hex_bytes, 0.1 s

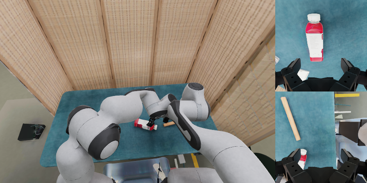R 274 789 413, 1 100 -5, 0 -5 -100, 85. L 93 908 500, -32 94 12, -29 2 -96, 85. Camera 1083, 0 76 65, 100 -1 0

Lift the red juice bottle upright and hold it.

8008008008008008000038167E889D7FF7F180A005
